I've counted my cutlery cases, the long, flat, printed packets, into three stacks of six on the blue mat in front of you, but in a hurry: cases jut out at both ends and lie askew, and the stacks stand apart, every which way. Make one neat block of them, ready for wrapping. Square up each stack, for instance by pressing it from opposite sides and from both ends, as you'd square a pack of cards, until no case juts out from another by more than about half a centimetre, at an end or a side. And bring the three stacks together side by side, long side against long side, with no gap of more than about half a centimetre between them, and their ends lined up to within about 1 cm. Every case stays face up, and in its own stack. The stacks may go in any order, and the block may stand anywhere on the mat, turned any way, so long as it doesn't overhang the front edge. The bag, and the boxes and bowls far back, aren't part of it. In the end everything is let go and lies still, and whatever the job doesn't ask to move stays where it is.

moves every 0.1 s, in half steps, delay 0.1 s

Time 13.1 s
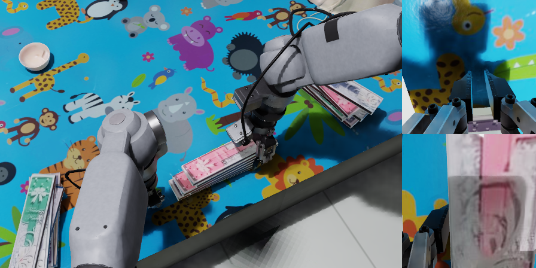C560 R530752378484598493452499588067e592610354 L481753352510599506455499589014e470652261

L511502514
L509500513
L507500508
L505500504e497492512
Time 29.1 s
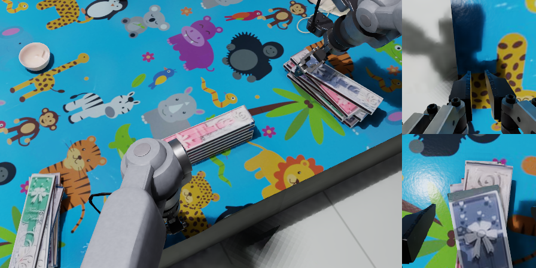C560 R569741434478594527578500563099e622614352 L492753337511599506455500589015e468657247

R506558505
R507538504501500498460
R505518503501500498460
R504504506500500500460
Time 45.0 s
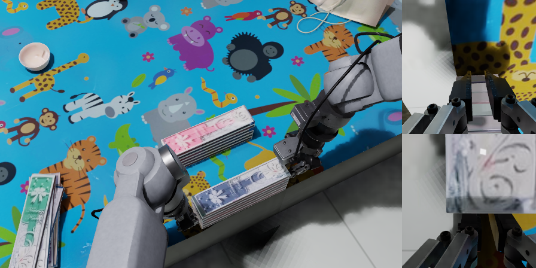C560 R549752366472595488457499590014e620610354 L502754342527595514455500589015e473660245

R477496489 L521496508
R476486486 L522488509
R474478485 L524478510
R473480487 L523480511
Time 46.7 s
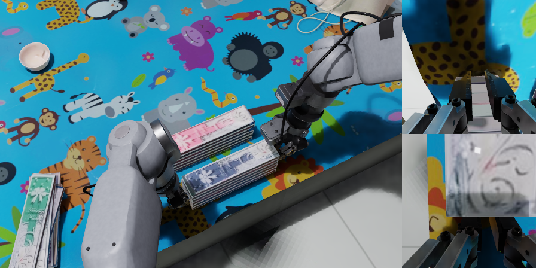C560 R543751377474596488457500590014e612612354 L496753354526596513454500589015e475657257

R456492521499498506500 L505492545
R455492525499500506500 L503488548
R459492516497498505500 L507488541
R462496510499498506500 L510492534
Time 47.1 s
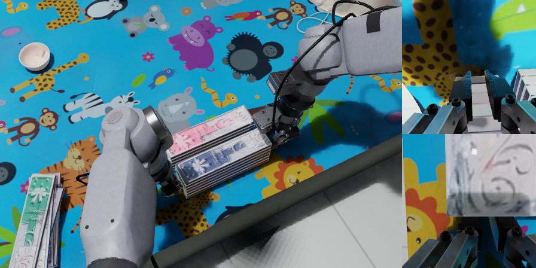C560 R540751383475596488458500591014e607614354 L493753360526596513454500589015e476654264

R463496507499498506500e486518493 L513494529
R468496498496498507500 L515492523
R469498496496498507500 L514494518
R473500496497498505500 L514496518
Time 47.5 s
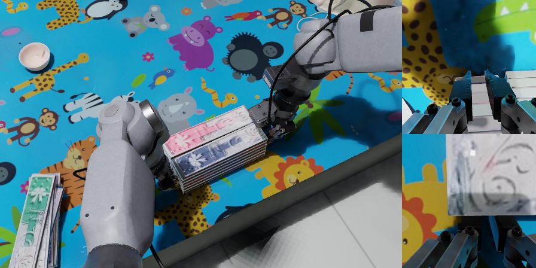C560 R538751386474596488458500591014e604616353 L492754363526596513454500589015e477652268

R478502496 L510498516
R483502498 L507498512
R486500497 L506498510
R485498495 L507498508
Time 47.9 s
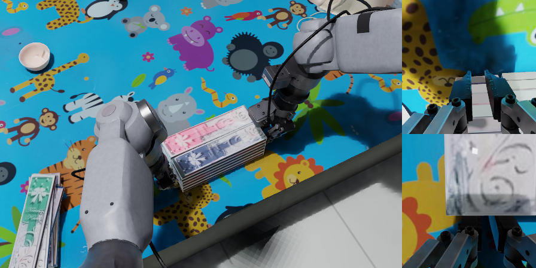C560 R538752387474596488457500590014e603618352 L491754364526596513455500589015e477652269

R485496495 L507496508
R485496495 L507496508
R485496495 L507496508
R485496495 L507494508
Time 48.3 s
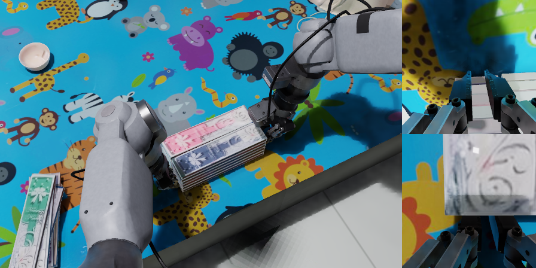C560 R538752387473596487457500590014e603618352 L491755364527595513455500589015e477652269

R487496494 L507494508
R487498494 L508494506
R487498494 L508496506
R496498498 L499496502
R505496504 L492496498
R521494512 L479480492500504500500
R540492519 L472466484499508502500
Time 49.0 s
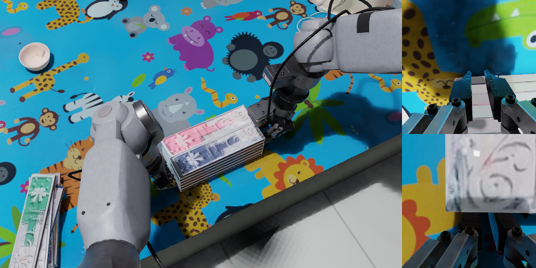C560 R537752387472595486456500590014e604618352 L490754364527595514455500589015e476651269

R556494503503502495500 L471446486499522506500
R562496483504502493500 L478434489497534510500
R559500451505500485500 L487430500499538511500
R557504439508498479500 L487436498501538512500
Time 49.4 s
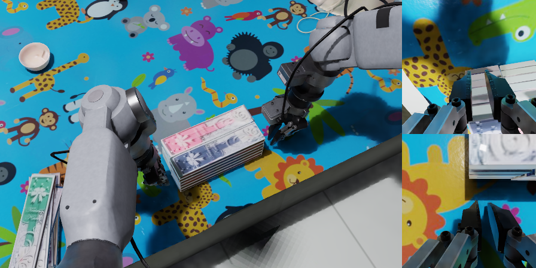C560 R544750387472595488457499590014e610615353 L487745360527596508468501595015e471649268

R546500429508496479500 L481446493498538513540
R548502430507498481500e543482499 L483450494498538513540e463458517
R546502442504500487500e542492496 L475460497501538512540e462456515
R534502452502500492500 L461470492502540514540
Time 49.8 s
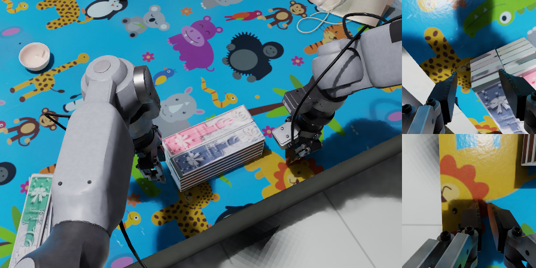C560 R554750374486599495457499590014e618609354 L485732360521598501498499600050e465642271

R523502476 L454484489500538513540
R517502493 L449490491501536512532
R517502506 L440498491501536512517
R516502508 L434502490503536512506e469468500
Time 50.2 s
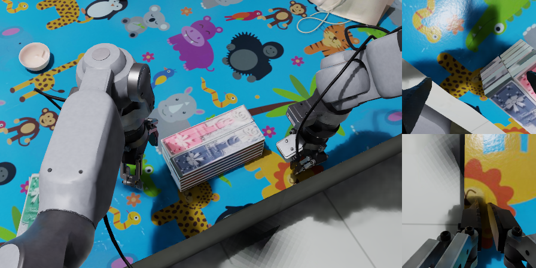C560 R556750369487599494456499590014e621608354 L477729359513599498527499596097e460637272

R516502508 L436504491503536512500e466466497
R517504506 L431502486503536512500
R512502503 L436502489504536511500
R508502502 L436504489504536511500
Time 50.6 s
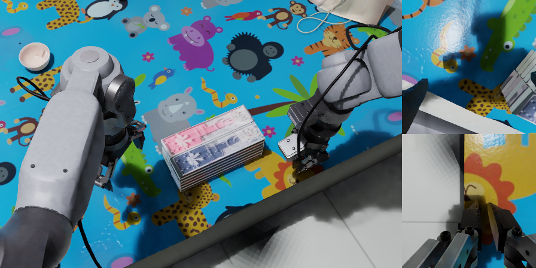C560 R557750370488599495456499590014e621608354 L466729358506600498551499586100e454631271

R504500502 L438502490506536510500e464464487
L440502491506536510500e461458485
L431502486505536512500
L436502489505536509500
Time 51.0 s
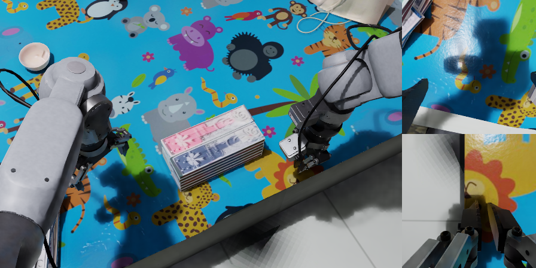C560 R558750370489599495456499590014e622608354 L455730357500600503572498569100e448624269

L439502488505536507500
L427498486505538512500
L420500481505538512500
L423502480506538510500
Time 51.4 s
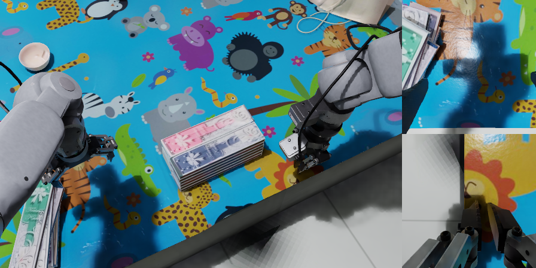C560 R558750370489599495456499590014e622608354 L446730357499600509588496547100e441609270

L423502480506538510500
L435504482505534507500
L455502487505520504500
L461500490505514503500e497472505
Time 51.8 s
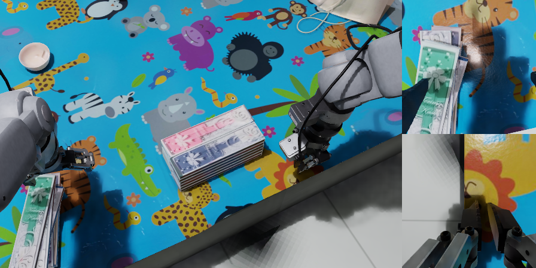C560 R558750370489599495456499590014e622608354 L434730355498599515597499523100e439599270

L465500494505518503500e503468512
L458500491502518505500
L463502493503514504500
L475500497503508504500
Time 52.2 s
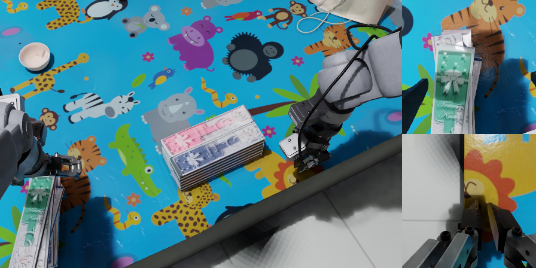C560 R558750370489599495456499590014e622608354 L429730354500598518599498511100e439595271

L478500496501508503500e506480514
L478500496502510501500e509478518
L470500492503510504500
L470500492503508504500
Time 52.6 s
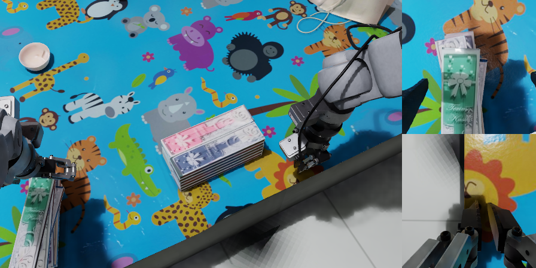C560 R558750370489599495456499590014e622608354 L427731354501598520600498504100e440592273

L478500494502506501500
L484500497e506492510
L486500497e506492510
L490500497
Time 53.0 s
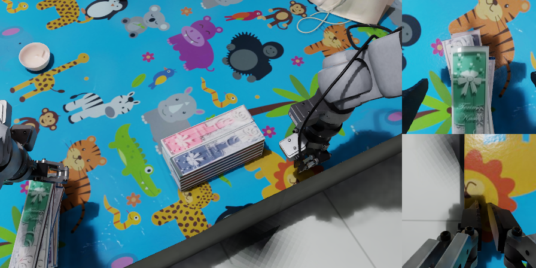C560 R558750370489599495456499590014e622608354 L424731353502598522600498501100e440592273

L494498499
L494500499
L494500499
L495500497
hold
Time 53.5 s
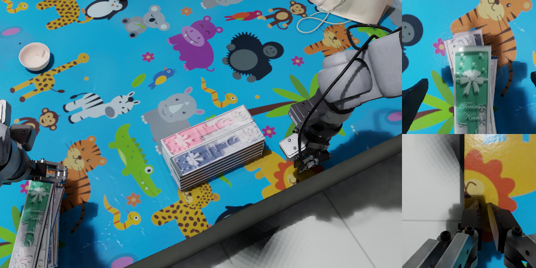C560 R558750370489599495456499590014e622608354 L424731353501598521600499501100e440592274

hold
L495522497
L491544496
L496568494
L500578496
L500574496
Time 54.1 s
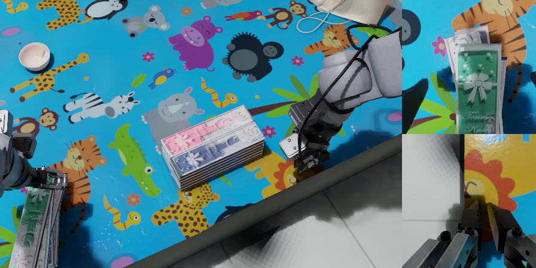C560 R558750370489599495456499590014e622608354 L422739353501598522600499501100e443598276

L500566496
L498558499
L500538500500500500460
L500518500499498502460
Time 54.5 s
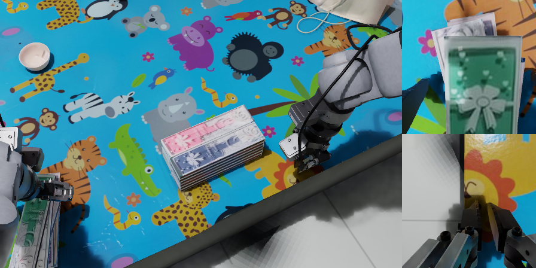C560 R558750370489599495456499590014e622608354 L422751353501598521600499501096e448610278

L499506502500498500460
L505506503500500500473
L505508498500500500485
L504510497500500500492
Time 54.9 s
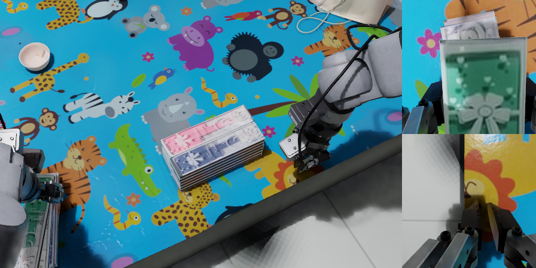C560 R558750370489599495456499590014e622608354 L422752353500598521600500501052e449612279

L503508495498500499540
L503508490498500499540
L503504462498500499540
L503502435498500499522
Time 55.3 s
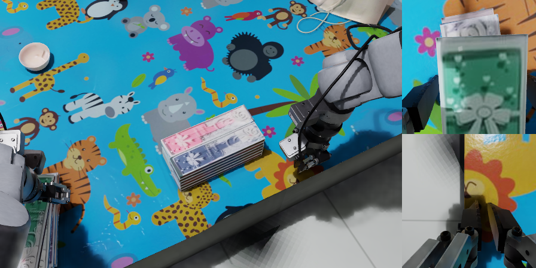C560 R558750370489599495456499590014e622608354 L422753352500598521600500501085e448611278

L505502431496500498510e466462474
L512500435e472464475
L511500432
L505500422496500498500
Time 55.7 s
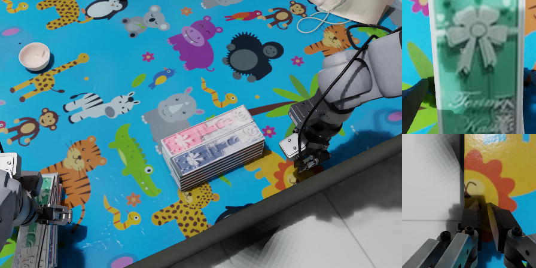C560 R558750370489599495456499590014e622608354 L422753339500598520600500501100e442605273

L508502453
L508500466
L506500465
L501504456
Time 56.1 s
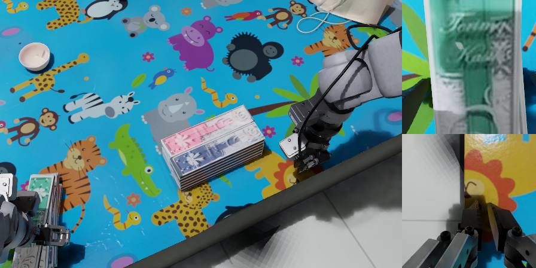C560 R558750370489599495456499590014e622608354 L422753329500598519600499501100e438601268

L504504464496500498500
L504502473
L503500479e490498480
L503500486e491502482
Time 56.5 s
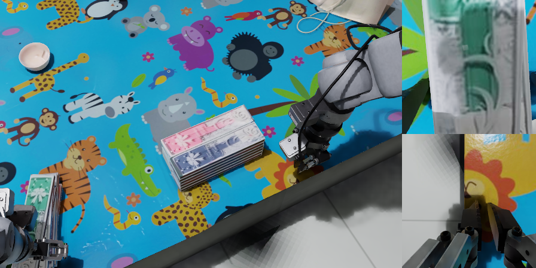C560 R558750370489599495456499590014e622608354 L422754323501598518600499501100e436600265

L506502496500500500460
L508504497500500500460
L508502497498500499460
L505502498498500499475
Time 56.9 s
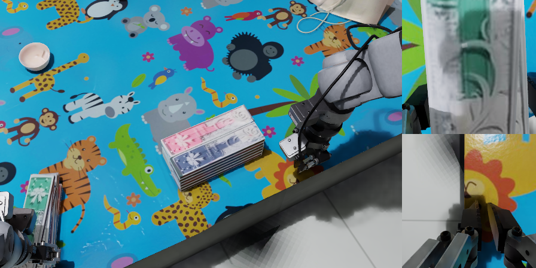C560 R558750370489599495456499590014e622608354 L422754322500598518600500501066e435600263

L503502499500500500486
L500500500500500500494
hold
hold
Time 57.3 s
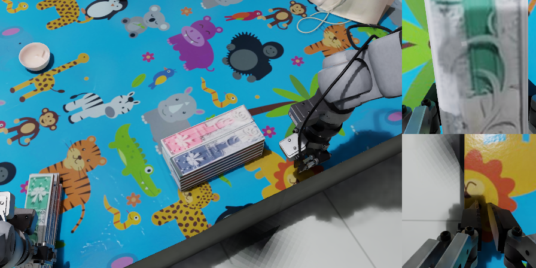C560 R558750370489599495456499590014e622608354 L422754322500598518600500501050e435600263

hold
L500500500500510500500
L500500500500520500500
L500502500500528500500
L501500498500534500507
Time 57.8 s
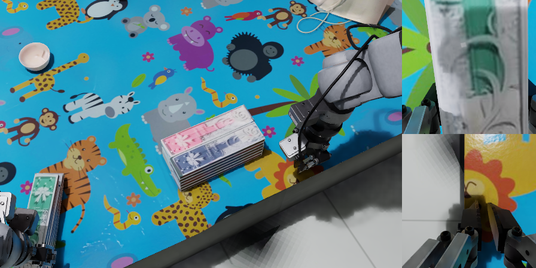C560 R558750370489599495456499590014e622608354 L423754322502598518600499492050e435600264

L499500497500538500500
L497500496499538502500
L495500497499538502490
L495500497499538502490e505508507
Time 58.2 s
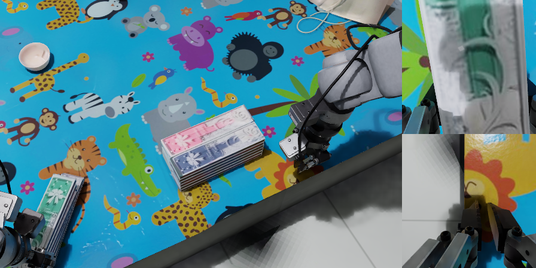C560 R558750370489599495456499590014e622608354 L424754322507598517594499465050e437600266

L492494498499538502490e503504504
L499490502500536500490
L496486503500530500490
L496482505500526500490
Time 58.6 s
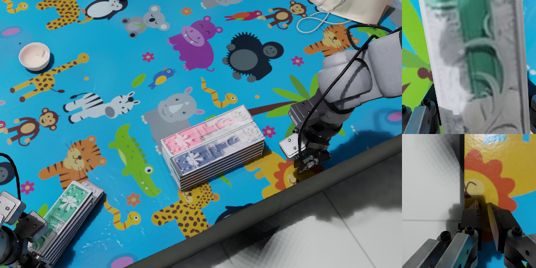C560 R558750370489599495456499590014e622608354 L424753321511598514581499442050e438600268

L493482505502520501490
L495488506502510501490
L497492505
L498496504
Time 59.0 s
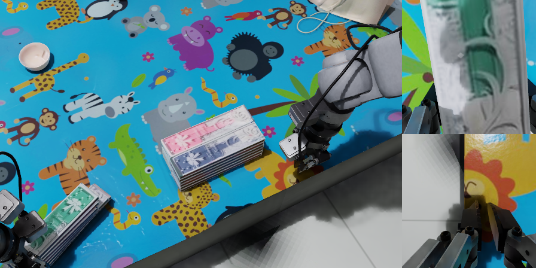C560 R558750370489599495456499590014e622608354 L423751321513598513574499433050e438599269

L498496504
L498496504
L498496504
L500496504
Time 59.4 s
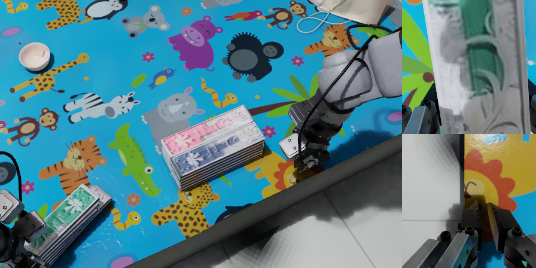C560 R558750370489599495456499590014e622608354 L423751321513598513574499433050e438599269

hold
hold
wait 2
L505500489500510500490
L511500477500518500490
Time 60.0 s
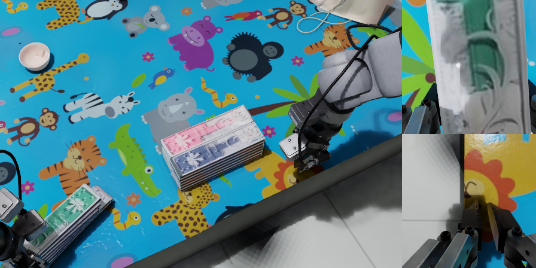C560 R558750370489599495456499590014e622608354 L423751322513598513574500433050e438599269

L518500462498526499490
L520500454498532499490
L542502474499526502490
L564502496500518500490
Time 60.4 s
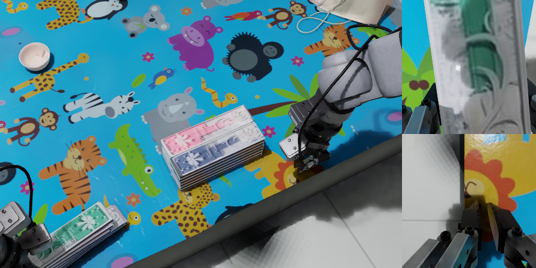C560 R558750370489599495456499590014e622608354 L427751315514598510559500419050e438596270

L573502506499514497490
L568500515498510499490
L566500519500506500490e506496510
L574500523501506498490e506500510
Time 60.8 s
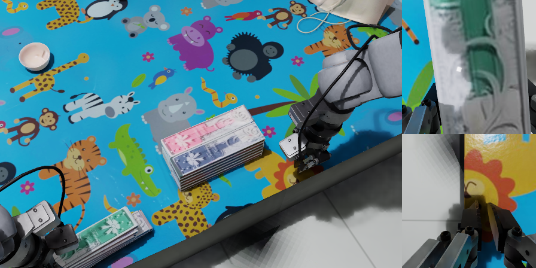C560 R558750370489599495456499590014e622608354 L439751317515599508551500414049e440594273

L577500524501506498490
L576500526500506500490
L575500528501506498490
L574500527
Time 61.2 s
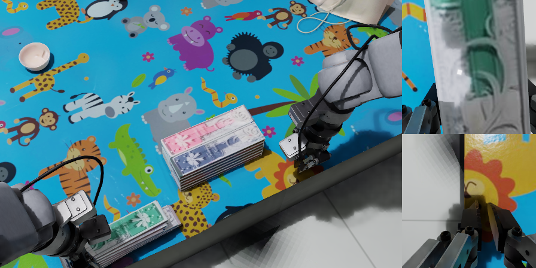C560 R558750370489599495456499590014e622608354 L453751322515599508548500412049e442593277

L572500526499504497490
L574500527499506497490
L572500526e514512513
L573502524500504500490e513514511
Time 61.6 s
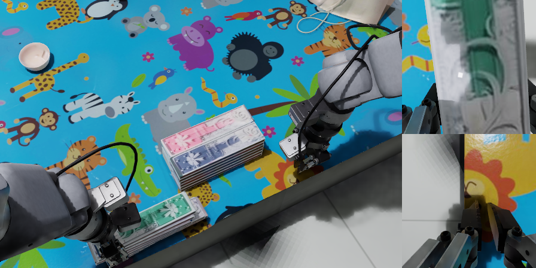C560 R558750370489599495456499590014e622608354 L466751328516599507545499411049e447594282

L577502524
L578502527
L575502528501502498490
L570502525501504498490
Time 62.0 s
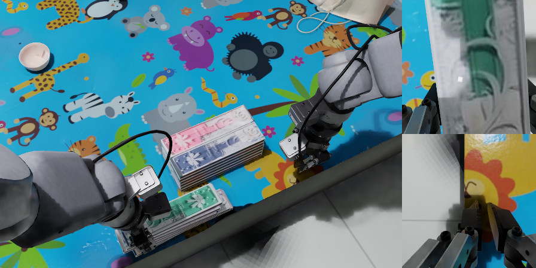C560 R558750370489599495456499590014e622608354 L479751333515599507543500410049e450596285

L572502526e516524512
L571502528e516528508
L575500530
L572500531499502497490
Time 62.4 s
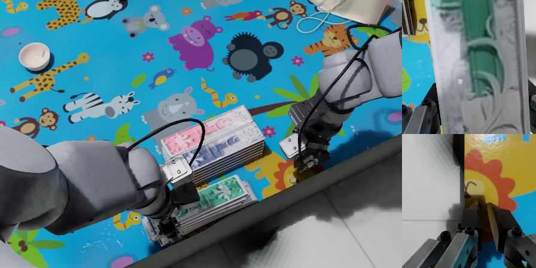C560 R558750370489599495456499590014e622608354 L492751338516599507542500409049e454599289

L563502531
L556502527e515532505
L542502518e504532495
L538506514
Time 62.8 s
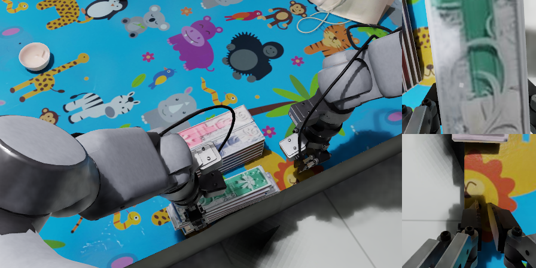C560 R558750370489599495456499590014e622608354 L504751344516599506540499408049e459603292

L527508513
L526508510
L521506508
L517506506e503522495
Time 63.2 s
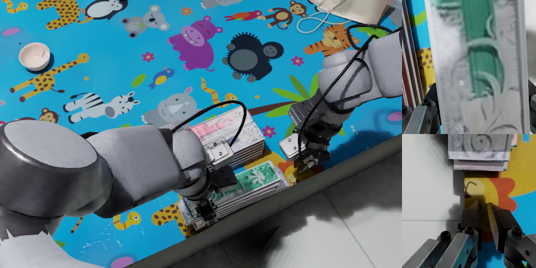C560 R558750370489599495456499590014e622608354 L509752346516598507541499409049e461606293

L517506506e500524491
L517506502
R500506500 L509510500
R500512500 L503512499
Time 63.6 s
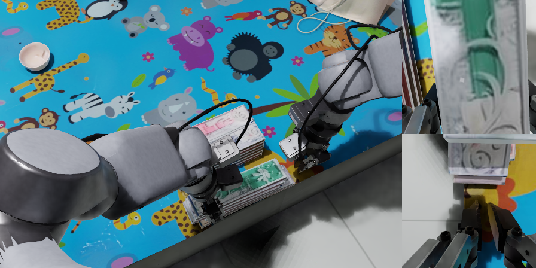C560 R558751370489599495457499590014e622608354 L511752347516598507541499409049e462609292

R500510500 L503510499500500500522
R496504498 L504506497500500500522
R496502500 L504504497500500500518
R496502500 L502504496500500500505
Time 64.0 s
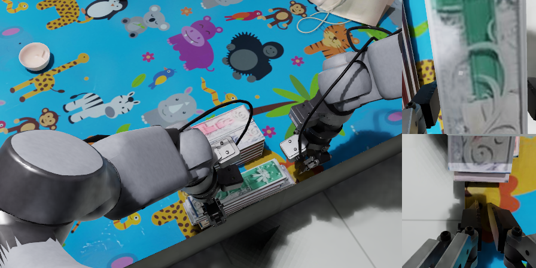C560 R558752370489599495457500590014e621609354 L511753348516598507541500409068e463610292

L502504496
L502504496
L502502496
hold
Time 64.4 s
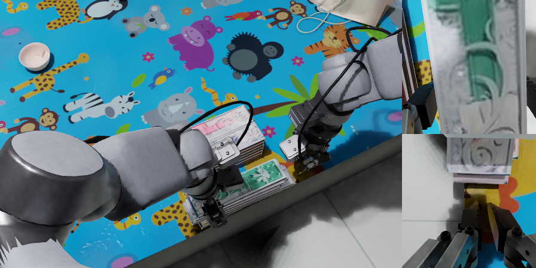C560 R558752370489599495457499590014e621609354 L511754347516598507541500409070e462610292

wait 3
L473500487499496502500
L446500474499492502500
L429498468498490504500
L431498468497494505490
